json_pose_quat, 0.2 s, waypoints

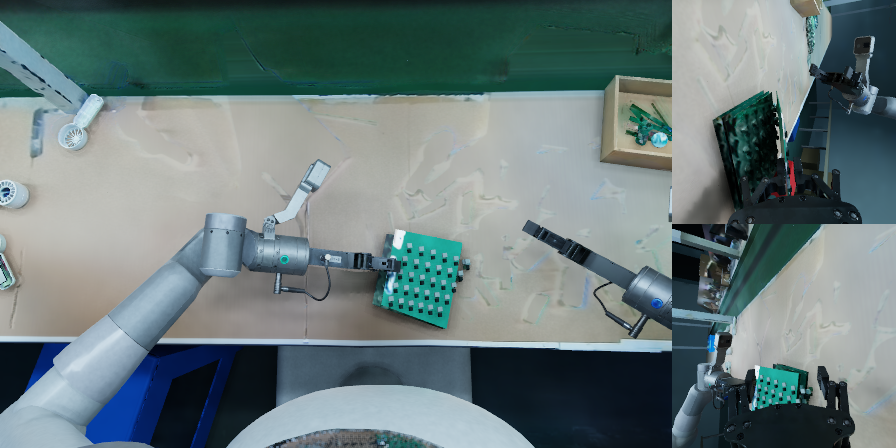R 295 -250 105, 58 72 -38, 3 -48 -87, 69. L 253 -30 73, -8 -94 -33, -8 -32 94, 10. Camera 162 1 853, 20 7 -98, 0 -100 -7
{"right": {"position": [0.295, -0.250, 0.105], "rotation": [0.488, -0.818, 0.143, -0.268], "gripper": 0.069}, "left": {"position": [0.253, -0.030, 0.073], "rotation": [0.579, 0.814, -0.056, -0.008], "gripper": 0.010}}

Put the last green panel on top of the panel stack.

{"right": {"position": [0.295, -0.251, 0.104], "rotation": [0.486, -0.819, 0.144, -0.268], "gripper": 0.070}, "left": {"position": [0.254, -0.024, 0.070], "rotation": [0.575, 0.816, -0.056, -0.004], "gripper": 0.064}}
